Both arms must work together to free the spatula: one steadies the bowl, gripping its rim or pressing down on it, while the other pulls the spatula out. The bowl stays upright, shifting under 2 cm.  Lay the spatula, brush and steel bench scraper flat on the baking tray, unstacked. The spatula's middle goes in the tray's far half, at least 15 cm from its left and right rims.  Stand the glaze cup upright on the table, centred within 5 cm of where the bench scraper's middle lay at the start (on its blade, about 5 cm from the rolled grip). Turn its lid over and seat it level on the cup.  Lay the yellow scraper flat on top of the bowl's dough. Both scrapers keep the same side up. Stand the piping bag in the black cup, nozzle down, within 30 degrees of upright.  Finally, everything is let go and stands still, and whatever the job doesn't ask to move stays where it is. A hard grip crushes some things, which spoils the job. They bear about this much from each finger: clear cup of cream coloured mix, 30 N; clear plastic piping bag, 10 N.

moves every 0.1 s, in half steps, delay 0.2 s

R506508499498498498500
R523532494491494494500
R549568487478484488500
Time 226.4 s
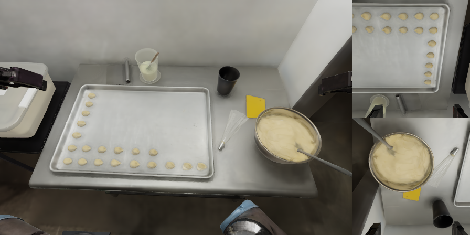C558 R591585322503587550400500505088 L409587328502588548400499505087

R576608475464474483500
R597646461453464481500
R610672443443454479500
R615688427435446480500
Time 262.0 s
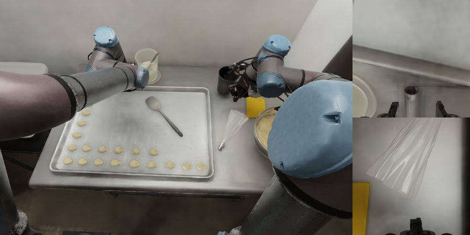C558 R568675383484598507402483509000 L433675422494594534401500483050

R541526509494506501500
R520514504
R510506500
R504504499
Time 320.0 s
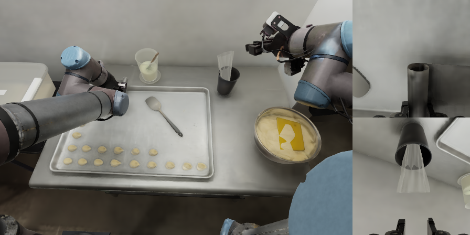C558 R565610395462559571411499454030 L435671390517593532402515511024

L500520480
L500522478
L500526476
L502520480
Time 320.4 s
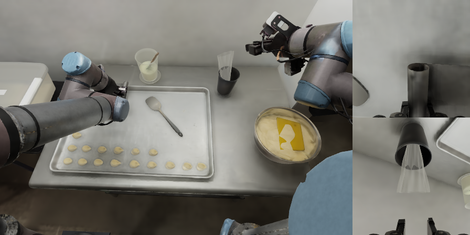C558 R565610395462559571411499454030 L435674387517593532402515511024

L500524476
L501528474
L500522480
L500526478
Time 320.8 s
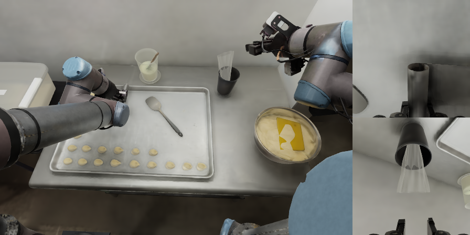C558 R565610395462559571411499454030 L435677385517593533402515511024

L500528476
L500532480
L501532482
L500532488
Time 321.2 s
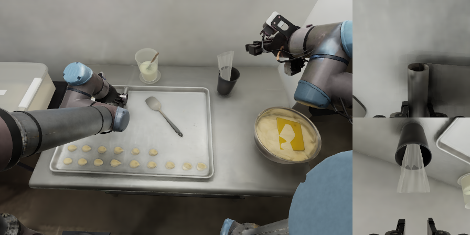C558 R565610395462559571411499454030 L435680382517593533402515511024

L499532492
L499526496500500500522
L500518498500500500522
L500512498500500500522
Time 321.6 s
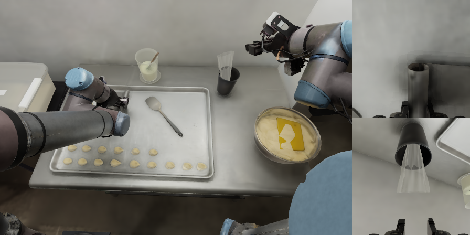C558 R565610395462559571411499454030 L436683380517593533402515511024

L500506498500500500522
L500504498500500500521
L498504498500500500505
hold
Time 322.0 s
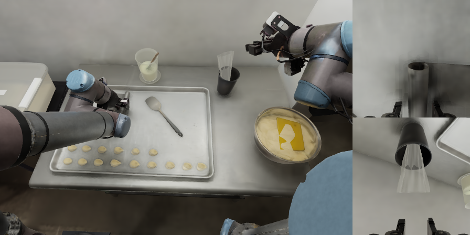C558 R565610395462559571411499454030 L436685380517593533402515511043

hold
hold
hold
hold
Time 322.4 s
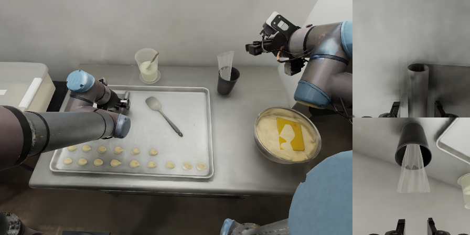C558 R565610395462559571411499454030 L436685380517593533402515511046

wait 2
L500470502
L500442502
L510410512496492499500
L522386524492484499500
L537372541486472499500
L551362554482462499500
L560356564478456500500
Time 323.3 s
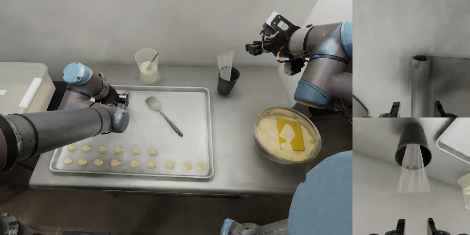C558 R565610395462559571411499454030 L436677381517593532401515508046

L565352569476450500500
L568350571474448499500
L570350574472448499500
L570352574472448499500
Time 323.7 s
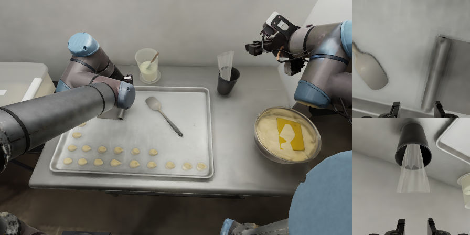C558 R565610395462559571411499454030 L443660388512596525402515489046

L570354574472448499500
L570354574472446499500
L570354572472446499500
L570354572472446499500
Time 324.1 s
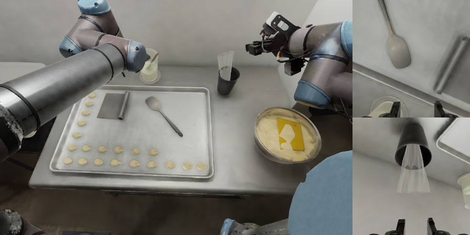C558 R565610395462559571411499454030 L451643398508598516407513466046

L570354572472446499500
L553388552478460500500
L536424535486472499500
L521458518492486501500
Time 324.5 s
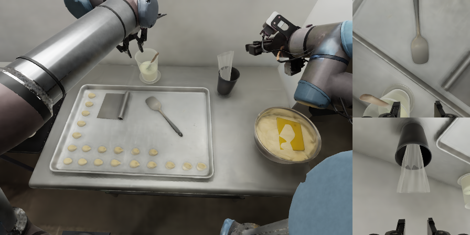C558 R565610395462559571411499454030 L459625407506600506417508445046

L513478508496492499500
L508490503
L506494501
hold
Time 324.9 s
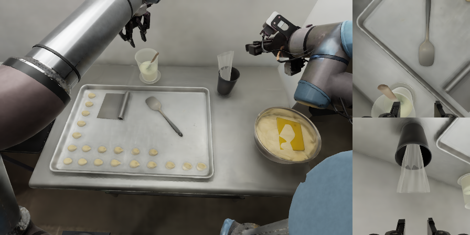C558 R565610395462559571411499454030 L462618410506600502422506437046

hold
hold
hold
hold
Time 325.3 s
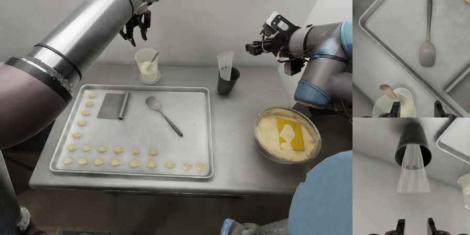C558 R565610395462559571411499454030 L463618410506600501423506437046

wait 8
L515518519498496502500
L548560558490484500500
L579606592484470499500
L588624595482468499500
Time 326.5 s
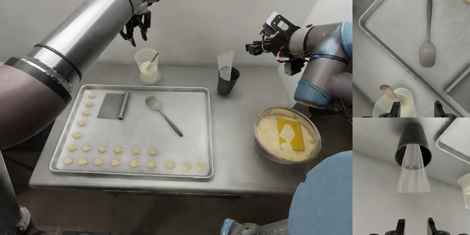C558 R565610395462559571411499454030 L463618411506600501423506437046

L572602574486474499500
L548572547490482500500
L528544525494490501500
L514524513496496501500
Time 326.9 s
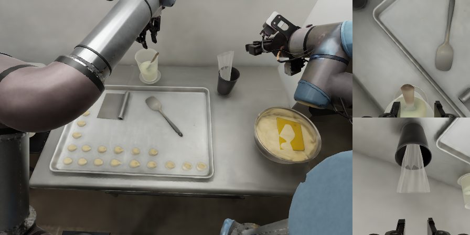C558 R565610395462559571411499454030 L472630421506600496431502428046

L507514505
L504508503
L504506501
hold
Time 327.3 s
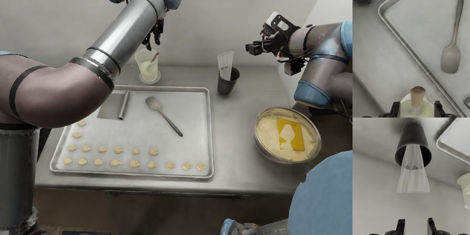C558 R565610395462559571411499454030 L474633423506600494433500426046

hold
hold
hold
hold
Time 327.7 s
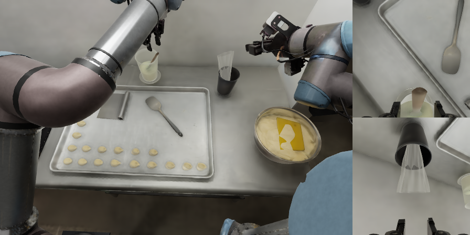C558 R565610395462559571411499454030 L475634423506600494433499426046

L499508496500498500500
L499518492
L502526490
L502532490
L503538492
L503540494
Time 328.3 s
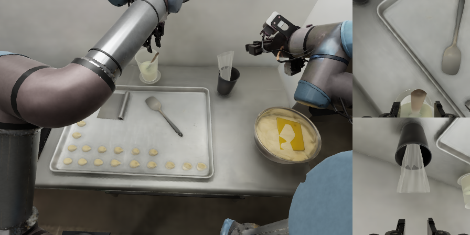C558 R565610395462559571411499454030 L475636423506600493433499426046

L503540496
L503538496
L502534498
L502532498
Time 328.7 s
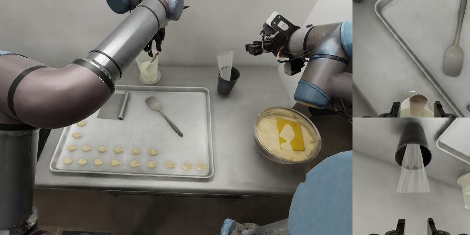C558 R565610395462559571411499454030 L475641422506600493433499425046

L502522498
L502514500
L500506500502498498460
L500502500502498498460
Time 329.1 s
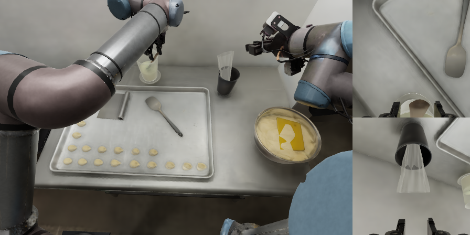C558 R565610395462559571411499454030 L476646422506600493433499425046

L500500500502500498460
hold
L500496500500500500464
L500496500500500500478
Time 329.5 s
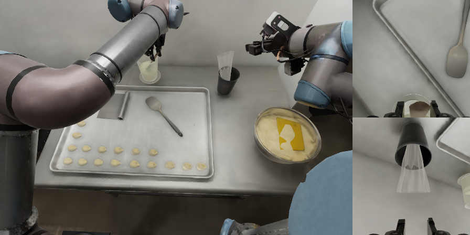C558 R565610395462559571411499454030 L476646422506600494434500425029

L500498500500500500488
L500498500500500500488
L500498500500500500488
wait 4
L500484500
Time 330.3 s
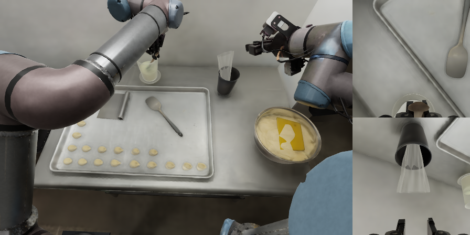C558 R565610395462559571411499454030 L476646422507600494434500425012

L502466498
L505436497
L507410495
L510386492
L510372492
L510362490
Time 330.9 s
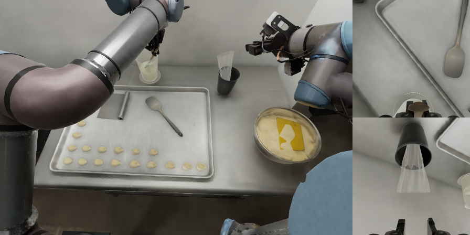C558 R565610395462559571411499454030 L476639421507600494434500425012

L510358490
L510362488
L509366483
L499378463504492513490
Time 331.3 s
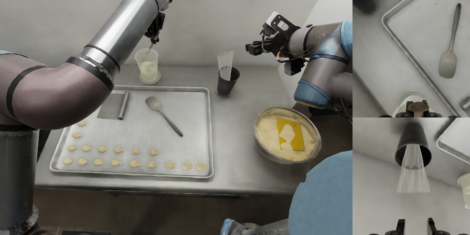C558 R565610395462559571411499454030 L477622420507600495434500425012

L488392443509484526490
L476404422515476539490
L468406407520472546490
L473432424516476537490
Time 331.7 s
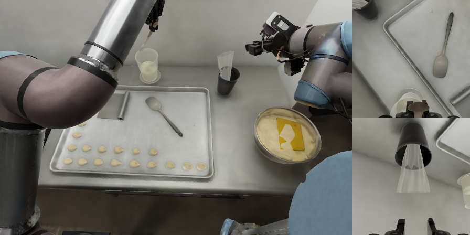C558 R565610395462559571411499454030 L477607417502600496436498423012

L479456445511484526490
L487476469505490515490
L493490484503496507490
L497496493
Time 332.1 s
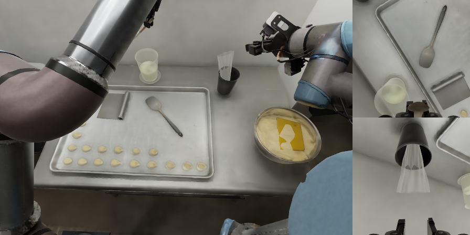C558 R565610395462559571411499454030 L474598408487599502444494417012

hold
hold
hold
hold
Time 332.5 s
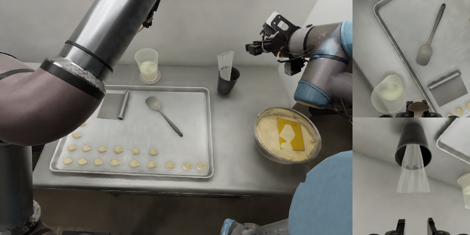C558 R565610395462559571411499454030 L473597406484599503445494416012

hold
L502508498500498502490
L507528493499494506490
L513558484496488511490
L518592471494482519490
L520626455495476528490
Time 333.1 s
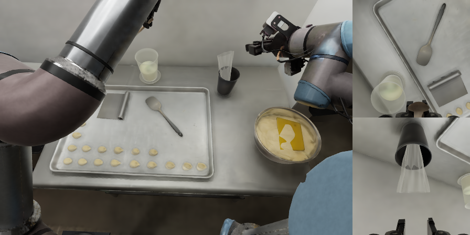C558 R565610395462559571411499454030 L474598406484599502446493416012

L520660436496470536490
L515688415498466544490
L507708396501464551490
L494720377506464556490
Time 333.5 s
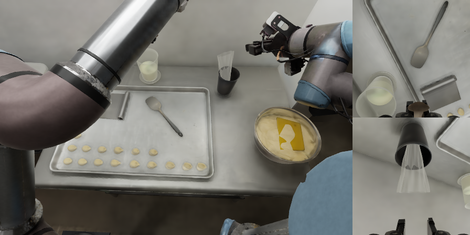C558 R565610395462559571411499454030 L476612401473596498455486412012

L477722360512464559490
L476668388512474547490
L461664377516476548490
L446658370520478548490
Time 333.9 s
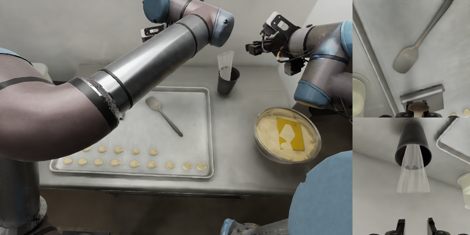C558 R565610395462559571411499454030 L477638387453588494473479406012

L428660357525480551490
L413654350529482552490
L403640352531486550490
L399620362532490547490
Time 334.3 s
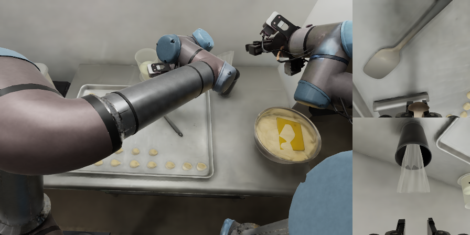C558 R565610395462559571411499454030 L471658372437577495487482402012

L404596379529494540490
L416572401525498531490
L436550429520500522490
L457530456514500515490
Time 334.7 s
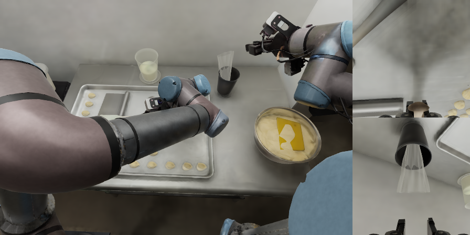C558 R565610395462559571411499454030 L460674355423564500494493400012

L474516475509500508490
L486508487
L493504495
L496502497
